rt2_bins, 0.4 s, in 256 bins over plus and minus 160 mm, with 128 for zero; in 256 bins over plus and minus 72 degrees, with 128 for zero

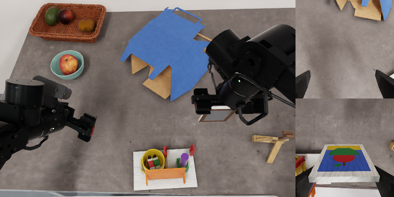R 254 -151 197, 10 6 -99, 2 -100 -5, 76. L 262 206 192, 57 -29 -77, -45 -89 0, 87. Camera -1 1 710, 50 5 -87, 0 -100 -5

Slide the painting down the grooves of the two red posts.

0 90 188 120 130 129 133 68 128 128 128 128 128 128 0
